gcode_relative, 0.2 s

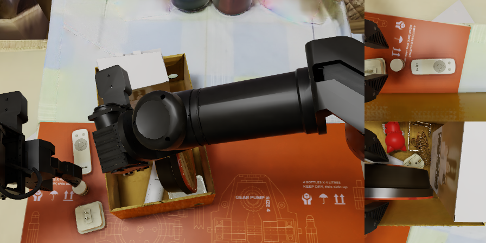R 385 49 109, 22 -20 -95, 25 -93 26, 71. L 309 261 111, -1 -6 -100, 16 -99 5, 45. Camera 152 -5 851, 36 3 -93, 2 -100 -3

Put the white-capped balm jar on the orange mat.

T1 G91 G1 X-6.2 Y5.1 Z28.0 A0.0 B0.0 C0.0 S71.7
T2 G91 G1 X-3.0 Y15.8 Z28.8 A0.0 B-0.1 C0.1 S46.2
